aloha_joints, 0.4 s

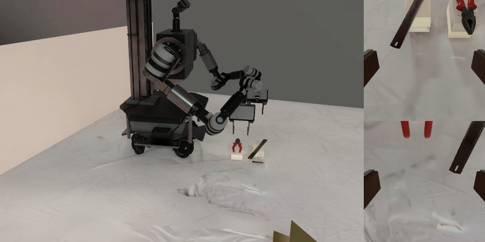R joints 145 -84 -132 -88 45 123 -38, 484 -199 217, 0 0 -100, 100 0 0, 74. L joints -117 -73 135 -99 -61 71 41, 578 162 225, 1 -71 -70, -100 -1 0, 74. Torso joints 34. Base. Camera 482 -2043 947, -17 92 -34, 98 18 0
[-2.048, -1.282, 2.365, -1.733, -1.070, 1.241, 0.722, 1.00, 2.536, -1.460, -2.301, -1.527, 0.789, 2.149, -0.672, 1.00, 0.034, 0.000, 0.000, 0.000]

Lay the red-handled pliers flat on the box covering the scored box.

done
